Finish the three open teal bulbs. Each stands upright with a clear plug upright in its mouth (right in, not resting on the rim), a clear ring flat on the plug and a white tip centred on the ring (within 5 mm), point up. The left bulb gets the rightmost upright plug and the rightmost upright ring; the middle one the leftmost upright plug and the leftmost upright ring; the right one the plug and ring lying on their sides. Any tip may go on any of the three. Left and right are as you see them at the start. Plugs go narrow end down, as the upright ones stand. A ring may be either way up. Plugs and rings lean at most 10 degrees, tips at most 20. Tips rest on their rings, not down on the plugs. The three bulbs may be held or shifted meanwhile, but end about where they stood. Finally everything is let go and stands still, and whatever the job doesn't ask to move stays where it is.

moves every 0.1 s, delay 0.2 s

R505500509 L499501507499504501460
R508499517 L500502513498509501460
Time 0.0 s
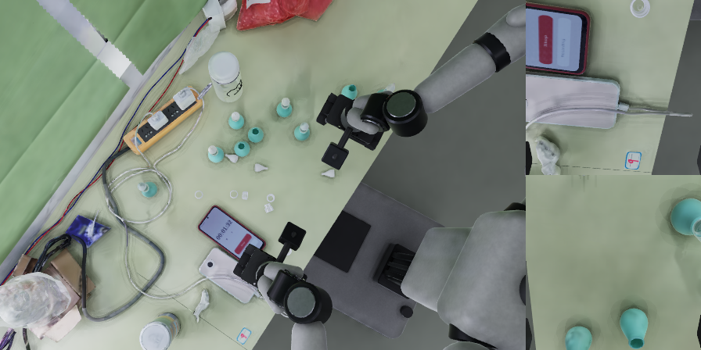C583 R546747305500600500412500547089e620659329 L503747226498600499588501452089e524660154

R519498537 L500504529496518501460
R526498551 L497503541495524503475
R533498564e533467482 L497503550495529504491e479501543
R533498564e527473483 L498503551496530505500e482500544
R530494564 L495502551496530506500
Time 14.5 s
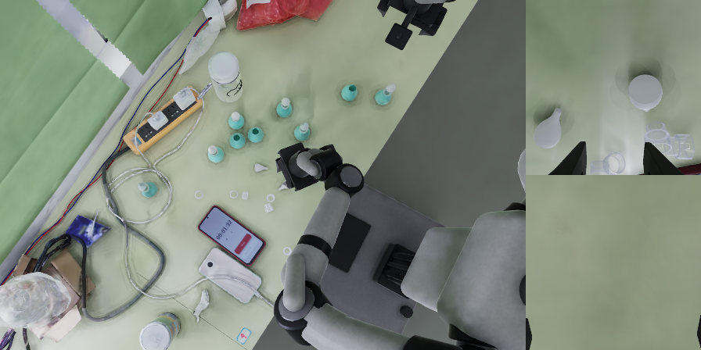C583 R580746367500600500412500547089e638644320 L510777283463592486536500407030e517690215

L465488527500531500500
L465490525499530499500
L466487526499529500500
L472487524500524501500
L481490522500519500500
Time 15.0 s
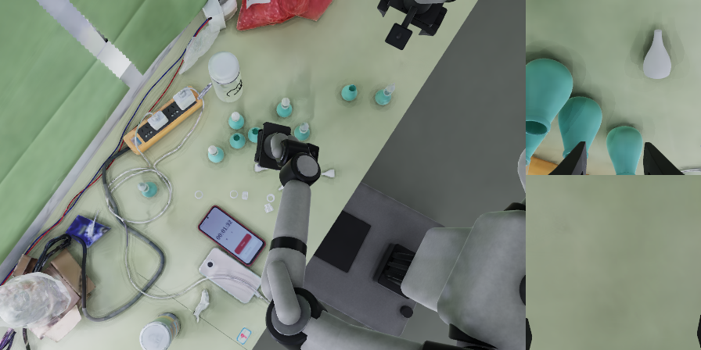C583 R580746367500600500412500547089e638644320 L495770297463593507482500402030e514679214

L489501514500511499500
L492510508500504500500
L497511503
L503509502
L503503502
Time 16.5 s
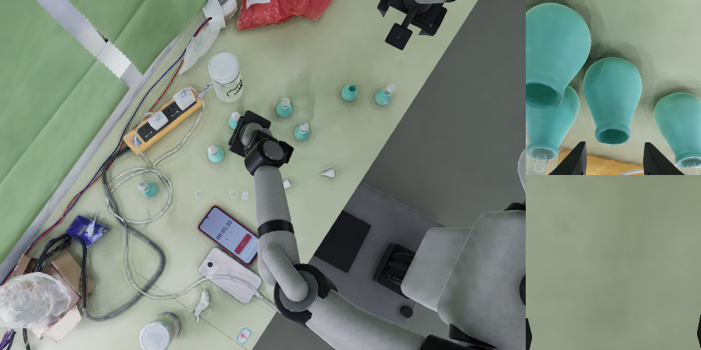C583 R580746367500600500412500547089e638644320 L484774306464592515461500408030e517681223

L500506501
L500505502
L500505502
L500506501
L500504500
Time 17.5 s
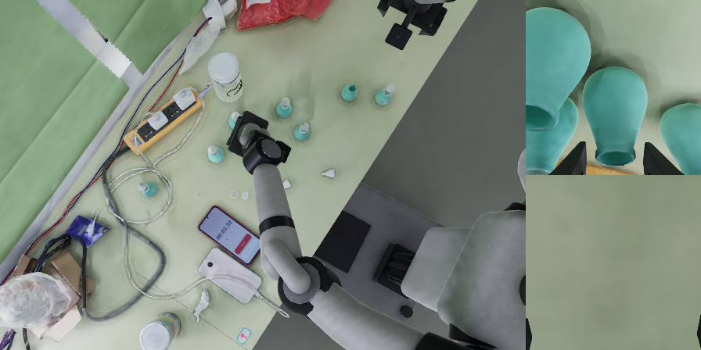C583 R580746367500600500412500547089e638644320 L483778306465592515461500408030e518683226

L500500500500500500489
L499500499500500500489
L499500499500500500489
L500498499
L500496499
L502496495
L504496491
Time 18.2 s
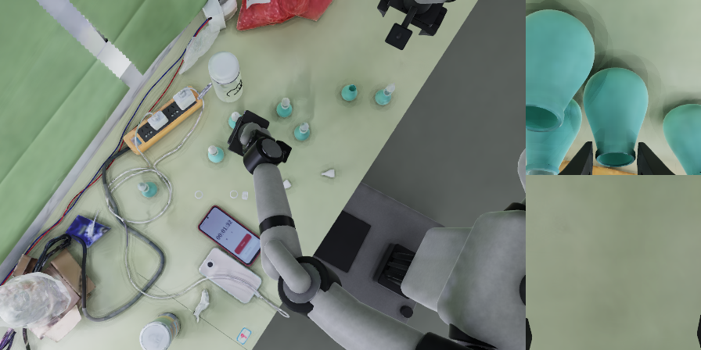C583 R580746367500600500412500547089e638644320 L483778307465592515460500408024e518683225

L503498487
L501499485
L502502487
L501503490
L500502494
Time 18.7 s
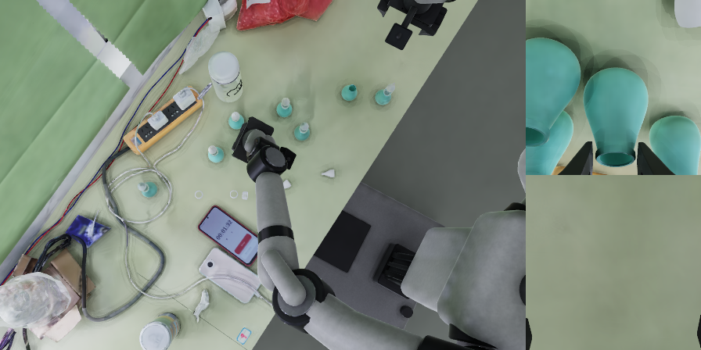C583 R580746367500600500412500547089e638644320 L486778302466593516459501409024e516682221

L500503495
L500503496
L500502496
L499502496
L499502496
L498501497
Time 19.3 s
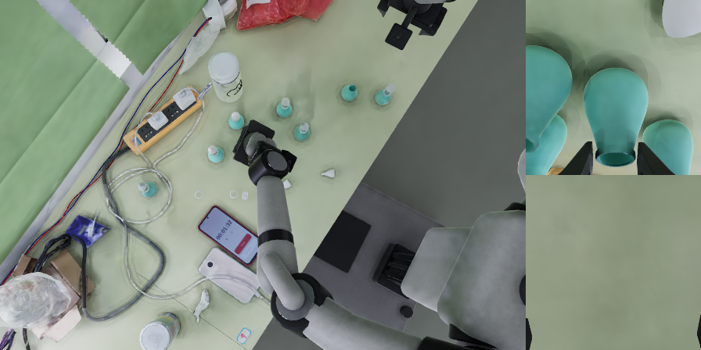C583 R580746367500600500412500547089e638644320 L486778301465592516460501409024e516682219

L498501497
L499501498
L499501498
L499501498
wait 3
L500500500500500500514
L500500500500500500509
L500500500500500500506
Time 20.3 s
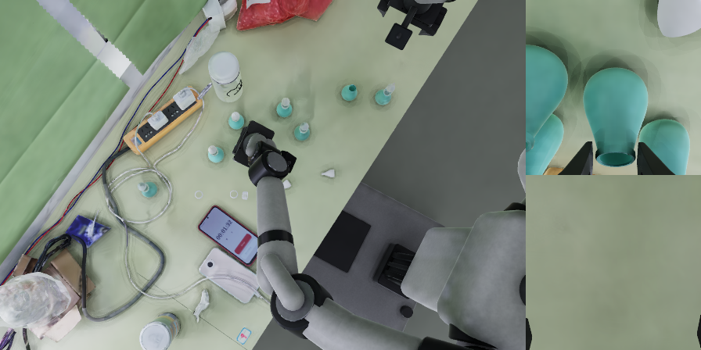C583 R580746367500600500412500547089e638644320 L486778301465592516460501408024e515682219

L502498504
L503498505
L502498504
L504490500
L507480496
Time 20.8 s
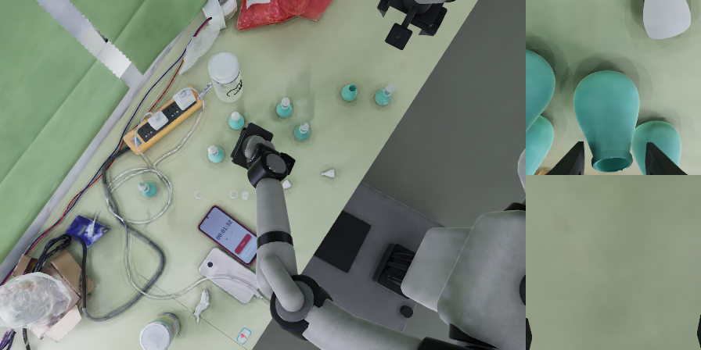C583 R580746367500600500412500547089e638644320 L485778299465592515460499408033e515681218

L515481478499495497500
L515486459497489495500
L521496442496485492500
L522499437496484491500
L525500435497484490500
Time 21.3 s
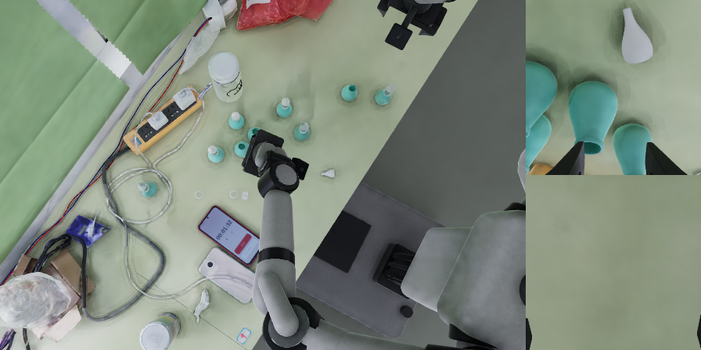C583 R580746367500600500412500547089e638644320 L494772291470595511469502405033e512676208

L523498437498483491500
L524498438498483491500
L525499438499483490500
L525499440500484490500
L523498442501484491500
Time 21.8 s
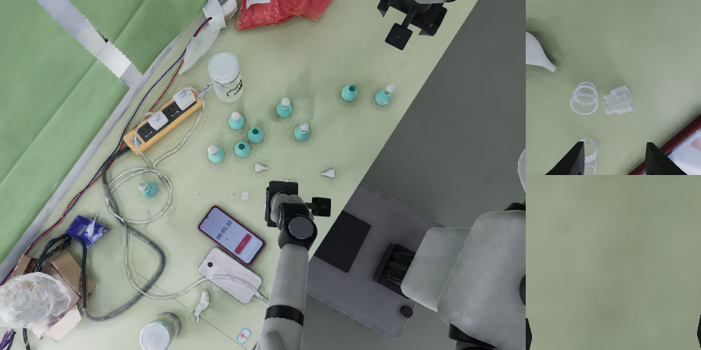C583 R580746367500600500412500547089e638644320 L508772260486599501497501400033e512670186

L518503453501487493500
L513507464501490494500
L505514482501495497500
L503518494
L501515499
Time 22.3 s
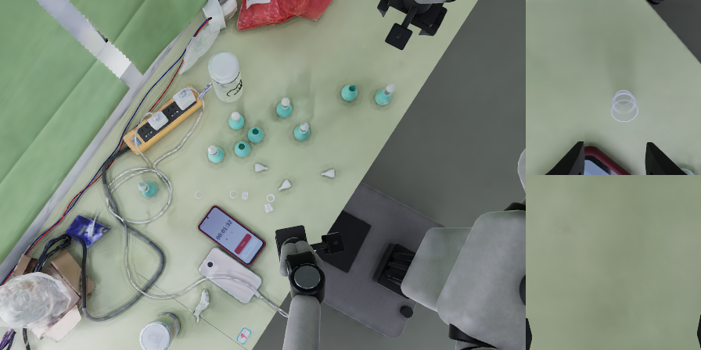C583 R580746367500600500412500547089e638644320 L516774237498600500519500402033e516665169

L500508500
L499503502
L499502502
hold
hold
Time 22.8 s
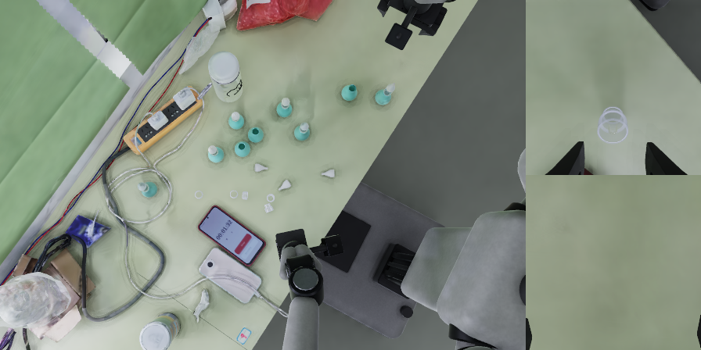C583 R580746367500600500412500547089e638644320 L517778235500600500521500402033e516668169

hold
L499507501
L498513500
L498514499
L499507501
L498505502
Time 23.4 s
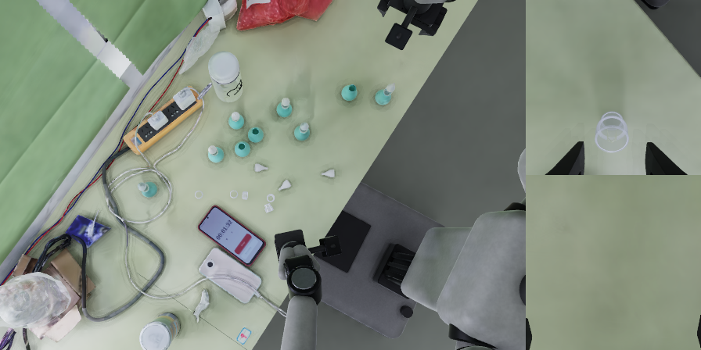C583 R580746367500600500412500547089e638644320 L516782235499600500520500402033e516670170

L498506502
L498507501
L499506502
L499505502
L499505501
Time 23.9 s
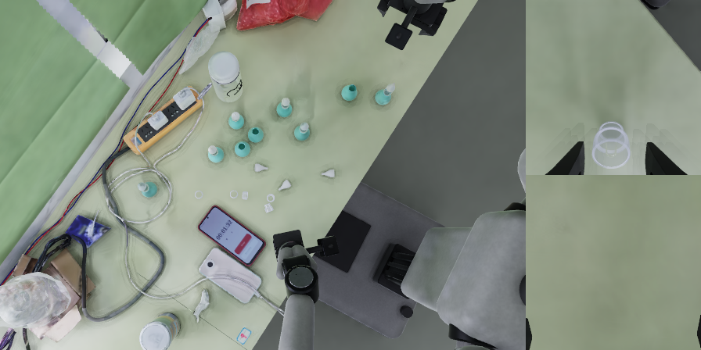C583 R580746367500600500412500547089e638644320 L516785235499600500520500402033e515673171

L499505501
L499503501
L499501502
hold
hold
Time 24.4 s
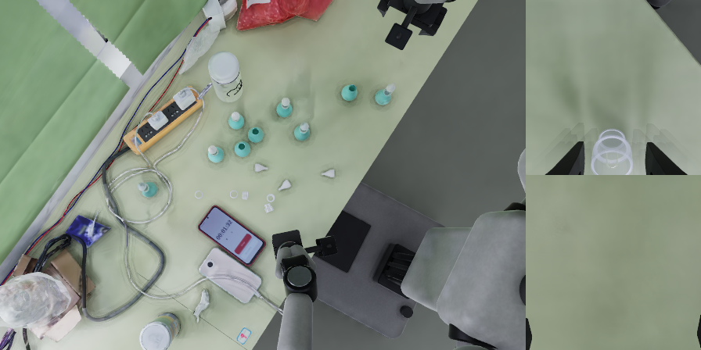C583 R580746367500600500412500547089e638644320 L515787235499600500520500402033e515674171

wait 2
L500499501500500500478
L500500500500500500478
L500500500500500500489
L500500500500500500493
L500500500500500500493
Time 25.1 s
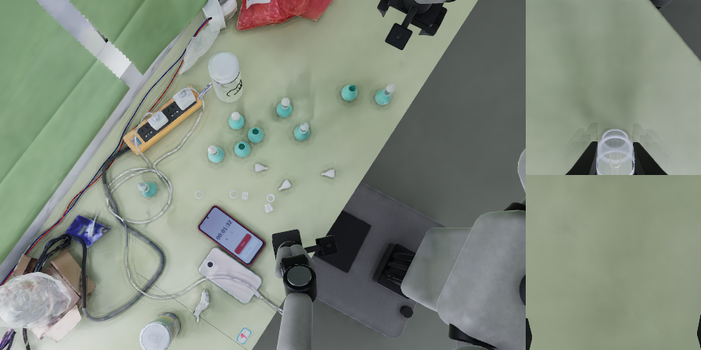C583 R580746367500600500412500547089e638644320 L515787235499600500520500402018e515674171

L500500500500500500493
L500491500
L500482500
L497475511500496498490
L491473521500492497490
L485478539501488496490
L485483550502486494490
L483487555503485493490
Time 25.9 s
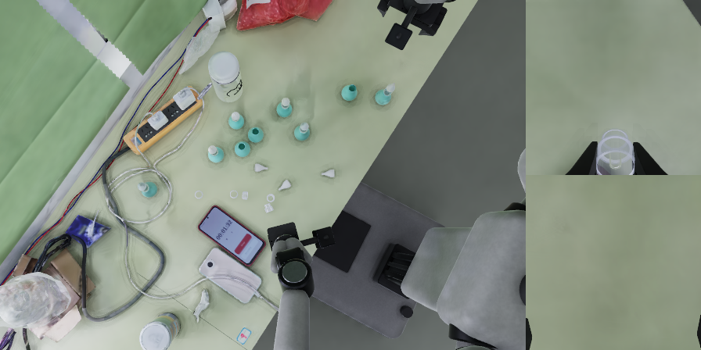C583 R580746367500600500412500547089e638644320 L513779241503600501527500404018e515672172

L486490550502484492490
L487491550502484492490
L486489554502484493490
L486489554503484493490
L487489554504484492490
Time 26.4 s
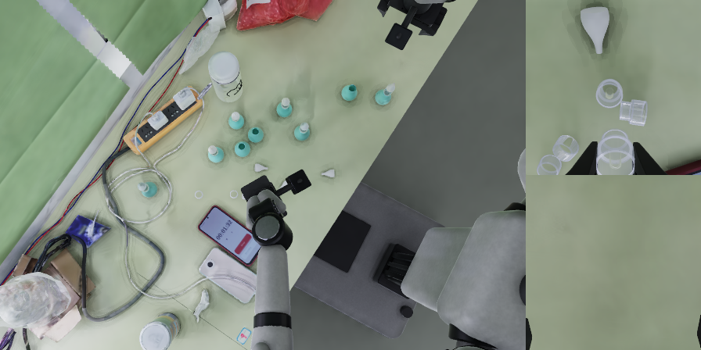C583 R580746367500600500412500547089e638644320 L502771269511599510552502415018e511679186

L487489553504485493490
L488490552503485493490
L493493546503488494490
L497497540503490495490
L502507526501494497490
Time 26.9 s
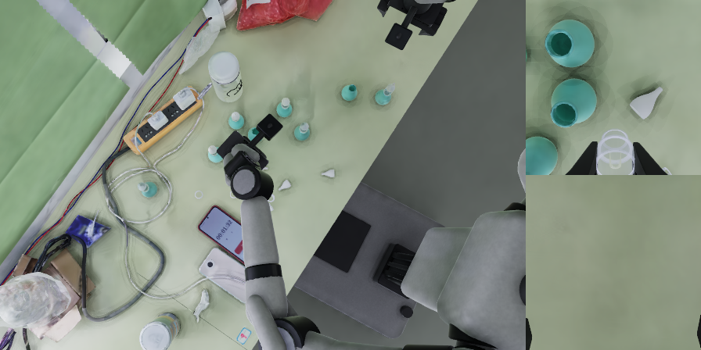C583 R580746367500600500412500547089e638644320 L492764295517596521573502432018e511687204

L505513516500497498490
L507512508
L504509504
L501504503
L501503503
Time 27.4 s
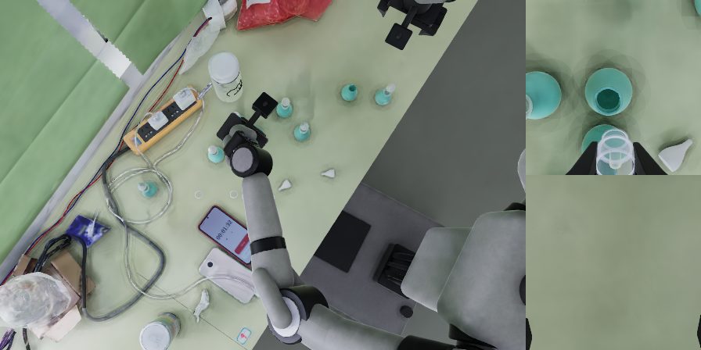C583 R580746367500600500412500547089e638644320 L493768306519595524579500438018e514691215

L501503502
L501502502
hold
hold
hold
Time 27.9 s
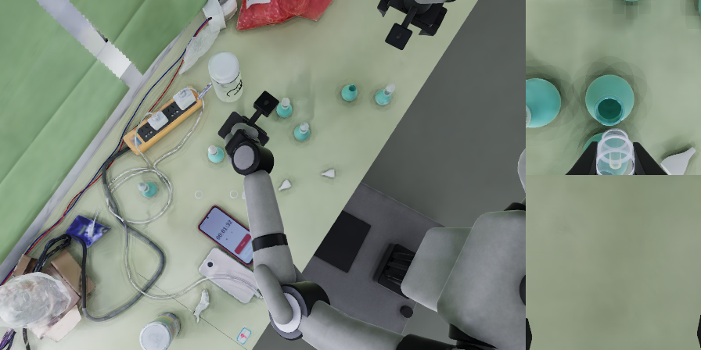C583 R580746367500600500412500547089e638644320 L493769307519595524579500438018e515692216

hold
L500504502
L502507503
L504507504
L503504503
L502503503
L501503503
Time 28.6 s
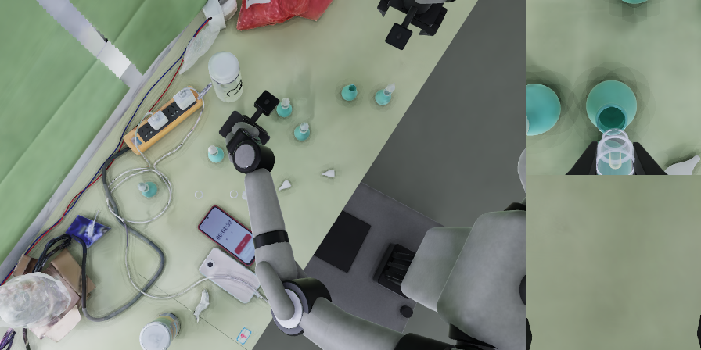C583 R580746367500600500412500547089e638644320 L494771308519595524579500438018e516693217

L502505503
L502505503
L502505503
L502502502
hold
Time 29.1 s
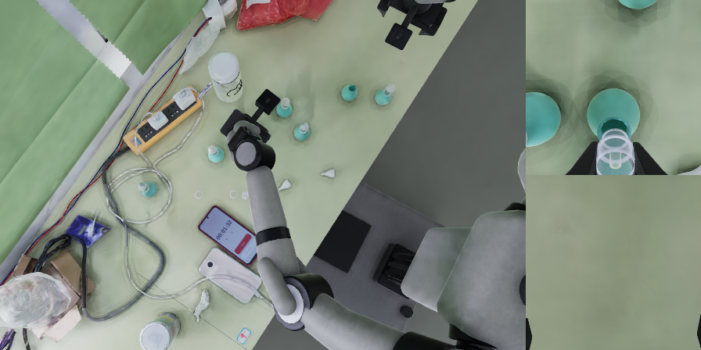C583 R580746367500600500412500547089e638644320 L494773309519595524579500438018e517694219

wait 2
L500501500
L500503499
L500504499
L500504499
L500504499
L499504500
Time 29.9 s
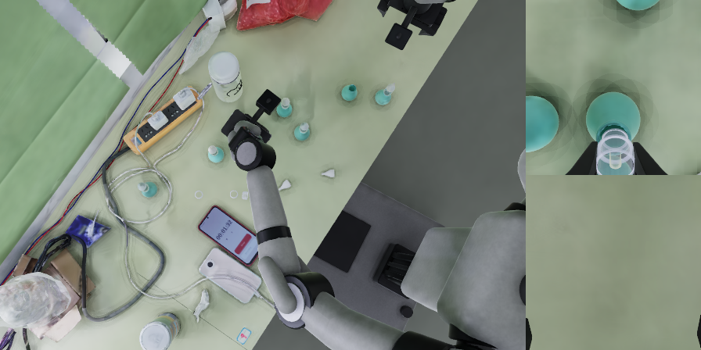C583 R580746367500600500412500547089e638644320 L495774309519595524579500438018e517694220

L499503500
hold
hold
hold
hold
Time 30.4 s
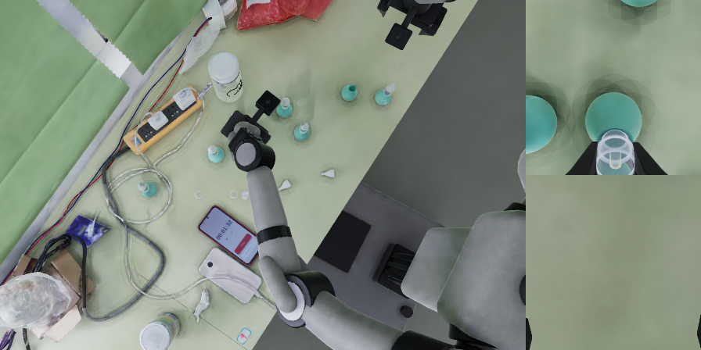C583 R580746367500600500412500547089e638644320 L494776309519595524579500438018e517695220

hold
L500500500500500500514
L500500500500500500513
L500500500500500501510
hold
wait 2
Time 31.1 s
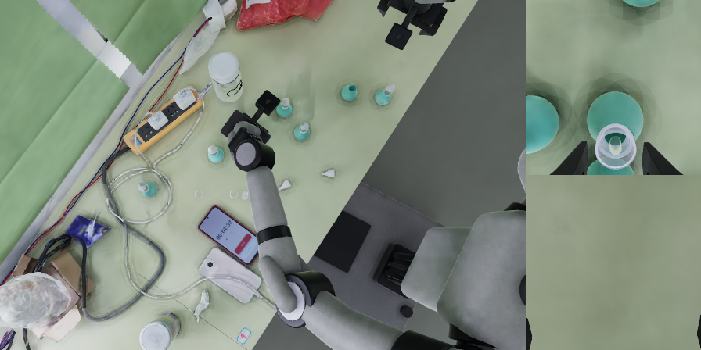C583 R580746367500600500412500547089e638644320 L494776309518595524579500438029e517695220

L499491496
L497482492
L496475485
L494472479497498501500
L503485466494496504500
L512499456492495506500
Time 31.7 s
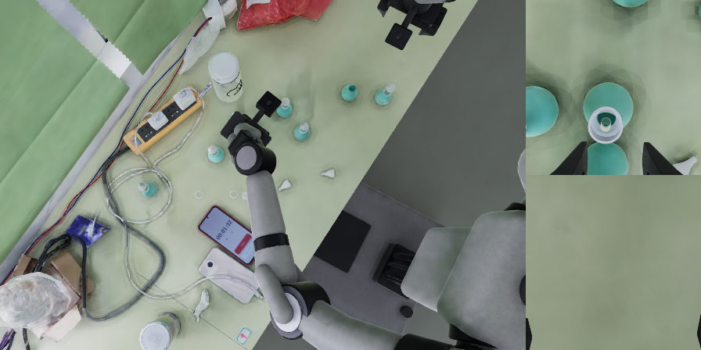C583 R580746367500600500412500547089e638644320 L494769306518595525579501438029e515693214

L516508446490493507500
L516511439488491507500
L516508443489492506500
L516507448490493506500
L511510461492495505500
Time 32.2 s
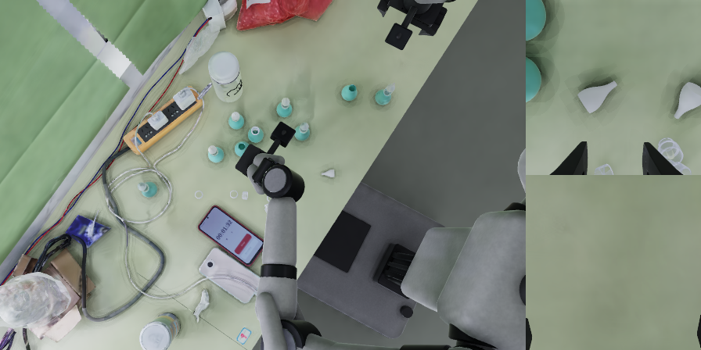C583 R580746367500600500412500547089e638644320 L502770283506599510585500447029e512689200

L508515472494497503500
L503516487497498501500
L502519494
L500514498
L501508500
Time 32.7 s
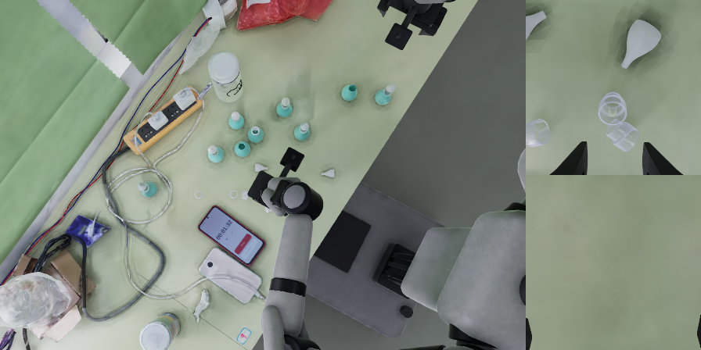C583 R580746367500600500412500547089e638644320 L505776269499600500588501452029e512690194

L501502502
hold
hold
hold
L499508500
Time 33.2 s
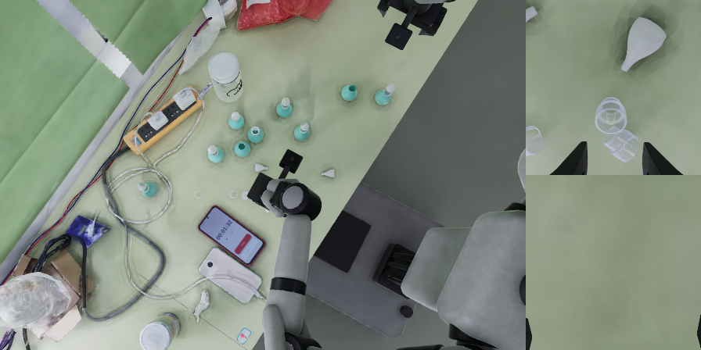C583 R580746367500600500412500547089e638644320 L505778268500600500588500453029e513692195

L499513501
L501514500
L501507502
L500505502
L500506502
L501507501
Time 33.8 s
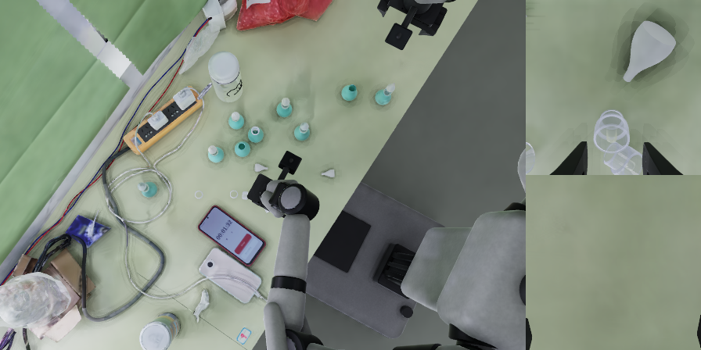C583 R580746367500600500412500547089e638644320 L505783268499600500588500453029e513694196

L500506501
L500505501
L500505501
L500505502
L499503502
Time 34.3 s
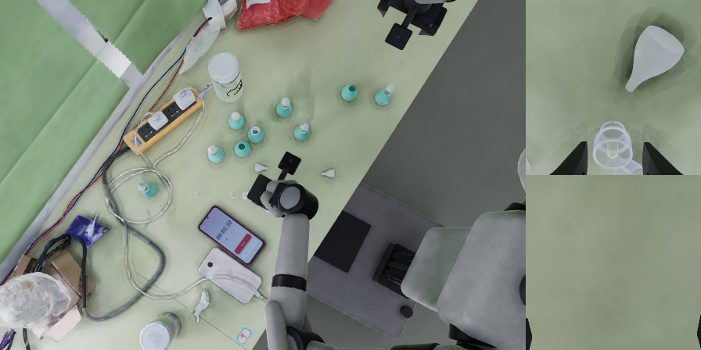C583 R580746367500600500412500547089e638644320 L505786268499600500588500452029e514696196

L499500501
L499498501
L499499501
L499499501
L499498502
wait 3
L500500500500500500481
L500500500500500500481
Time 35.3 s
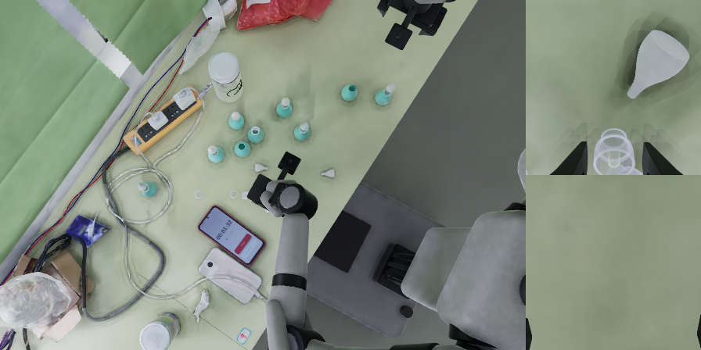C583 R580746367500600500412500547089e638644320 L505787269500600500588500452029e514697197

L500500500500500500490
L500500500500500500492
L500500500500500500492
L500500500500500500493
L498494506
L497487512
L490476523503495498490
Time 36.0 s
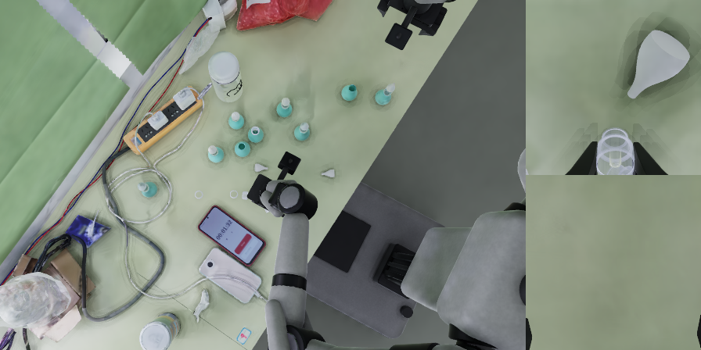C583 R580746367500600500412500547089e638644320 L505787269500600500588500452018e514697197

L480468531507491497490
L473467531510486496490
L475471529511484494490
L476474526512484495490
L482480523511486495490
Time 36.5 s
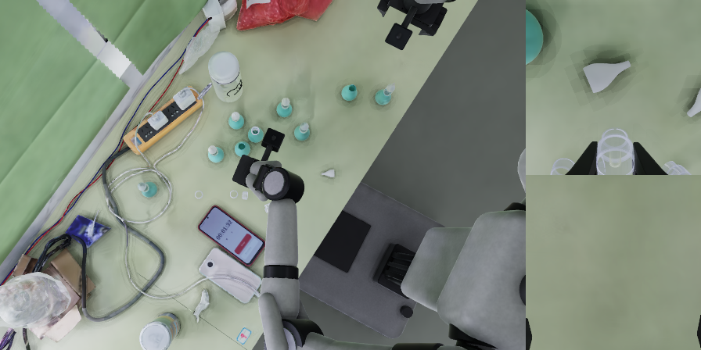C583 R580746367500600500412500547089e638644320 L495773283502599513593503464018e513695201

L487488519508489496490
L490492518507491497490
L497505512503495497490
L501516508501497498490
L503517505
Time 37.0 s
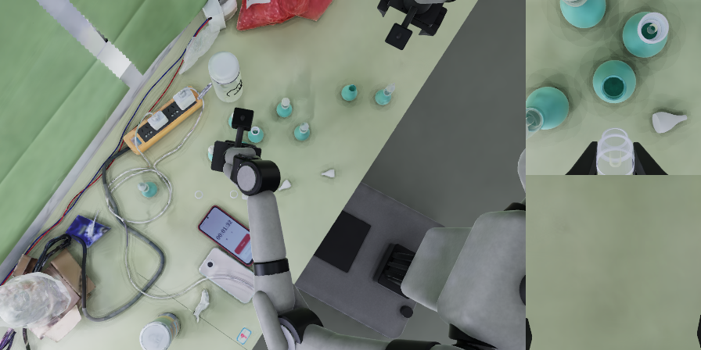C583 R580746367500600500412500547089e638644320 L485763294503595531599502484018e514698204

L503512505
L500506503
L500504502
L500503502
L500504500
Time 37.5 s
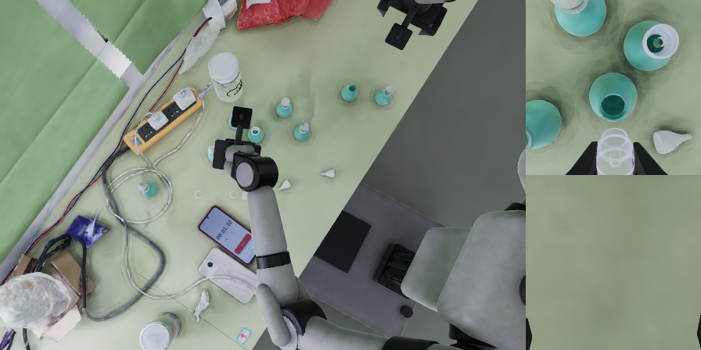C583 R580746367500600500412500547089e638644320 L486768297504595531599501486018e516701207

L500503500
L501502500
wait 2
L501505502
L501507504
L501508504
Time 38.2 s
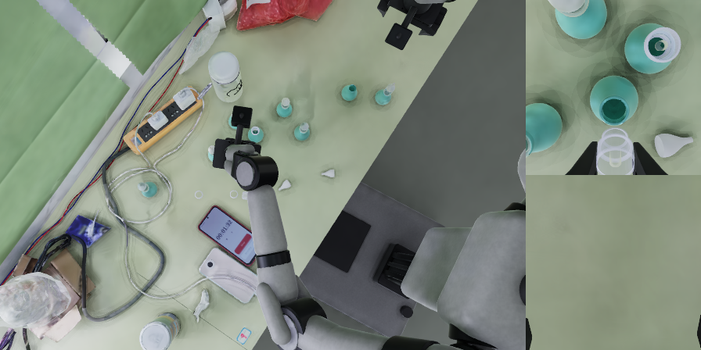C583 R580746367500600500412500547089e638644320 L486769297503595531599501486018e516702207

L501504503
L500503502
L500504503
L500505503
L501506503
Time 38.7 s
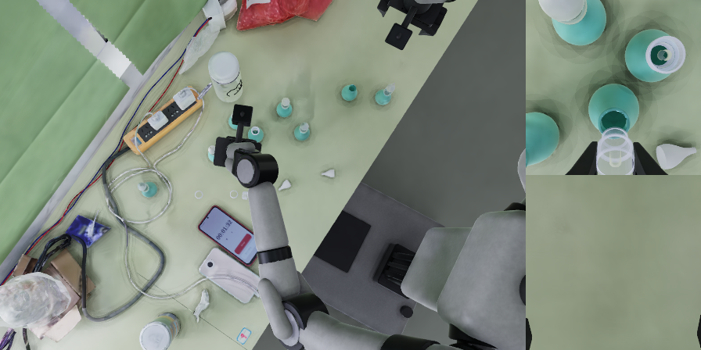C583 R580746367500600500412500547089e638644320 L486771298503595531599501486018e517702209

L501505502
L501503501
hold
hold
hold
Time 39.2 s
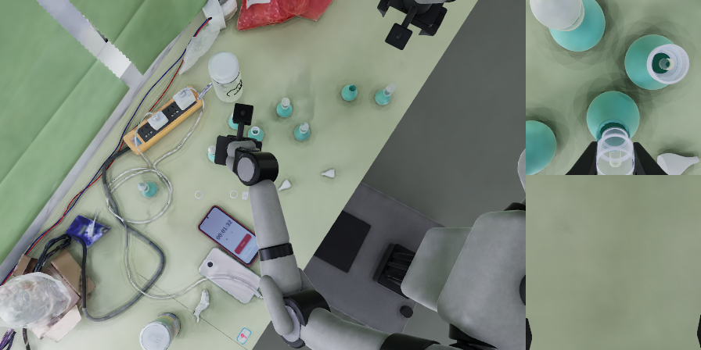C583 R580746367500600500412500547089e638644320 L486773299504595531599501486018e517703210

L500502500
L500503500
L500504499
L500504499
L500504499
L500504499
L500502499
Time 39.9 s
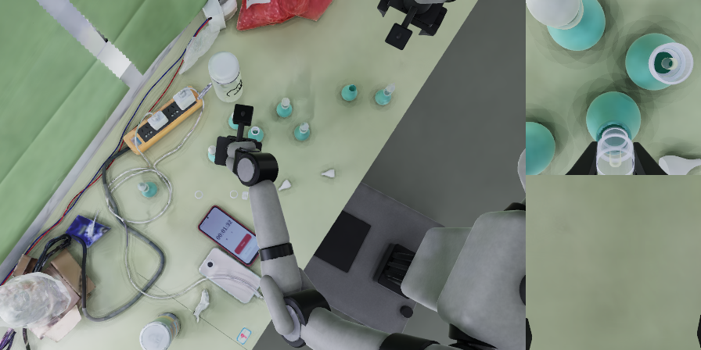C583 R580746367500600500412500547089e638644320 L486775299504595531599501486018e518704210

hold
hold
hold
L500501500500500499514
L500500500500500499513
L500500499499500499511
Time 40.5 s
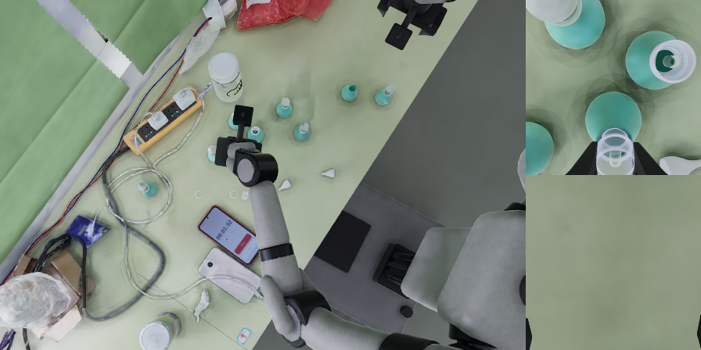C583 R580746367500600500412500547089e638644320 L486775299504595531599501486019e518704210

hold
hold
hold
L501492496
L501483492
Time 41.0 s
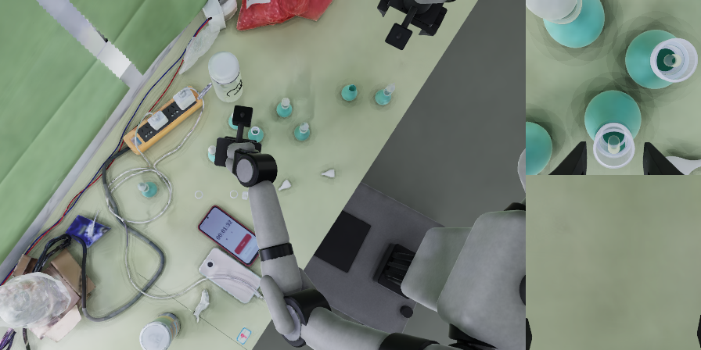C583 R580746367500600500412500547089e638644320 L486776299504595531599500486030e518704210

L501474485501498500500
L501472479501496501500
L507488467503491500500
L512502458505486500500
L522519446504483499500
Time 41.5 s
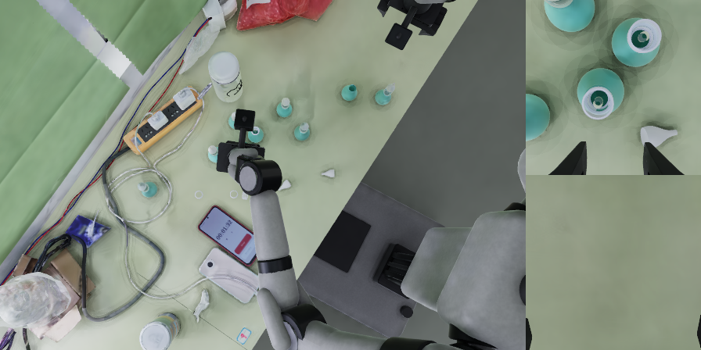C583 R580746367500600500412500547089e638644320 L488765294503594534599501489030e517705202

L527524441504482498500
L527520444506482499500
L526519444505482499500
L529520450504484498500e554528457
L526517455504485499500e551519462
